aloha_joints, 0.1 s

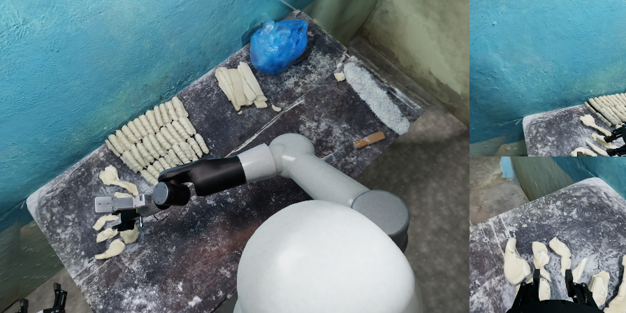R joints 65 6 -80 -74 68 37 -10, 487 226 97, 40 68 -61, 86 -50 1, 35. L joints 14 25 -53 -121 -17 47 -57, 395 432 249, 93 -25 -28, -26 -97 0, 69. Camera 133 59 1021, 27 -24 -93, -66 -75 0
[0.241, 0.440, -0.922, -2.105, -0.302, 0.820, -1.001, 1.00, 1.133, 0.097, -1.389, -1.295, 1.188, 0.647, -0.178, 0.50]

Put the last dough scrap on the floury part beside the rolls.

[0.241, 0.440, -0.922, -2.105, -0.302, 0.820, -1.001, 1.00, 1.025, 0.320, -1.328, -1.569, 1.242, 0.643, -0.363, 0.72]
